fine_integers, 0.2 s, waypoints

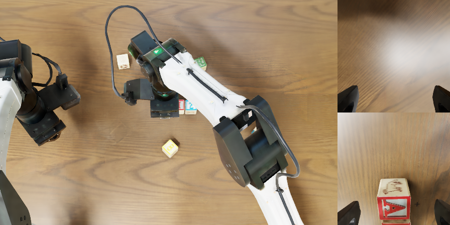R 372 28 41, 1 1 -100, 100 3 1, 69. L 285 298 123, -2 0 -100, -76 -65 1, 69. Camera 37 20 914, 34 0 -94, 0 -100 0
37237,2826,4088,-21900,-22500,-161,6948,28478,29825,12319,28522,-13032,-315,6947

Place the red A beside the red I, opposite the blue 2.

37738,3228,8761,-21983,-22588,-1264,7038,28494,29815,12325,28522,-13040,-308,7050
